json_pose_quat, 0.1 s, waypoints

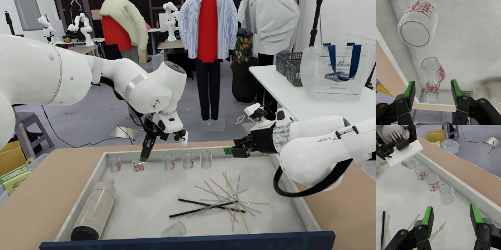R 610 -158 116, 56 71 -43, 79 -62 0, 55. L 640 142 84, 13 40 -91, -99 7 -12, 55. Camera -97 -48 556, 89 4 -45, 1 -100 -7
{"right": {"position": [0.610, -0.158, 0.116], "rotation": [0.234, -0.760, -0.369, -0.481], "gripper": 0.055}, "left": {"position": [0.640, 0.142, 0.084], "rotation": [0.192, -0.676, 0.705, 0.101], "gripper": 0.055}}

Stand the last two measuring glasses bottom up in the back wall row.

{"right": {"position": [0.609, -0.158, 0.115], "rotation": [0.233, -0.761, -0.368, -0.481]}, "left": {"position": [0.642, 0.146, 0.084], "rotation": [0.186, -0.703, 0.680, 0.099]}}
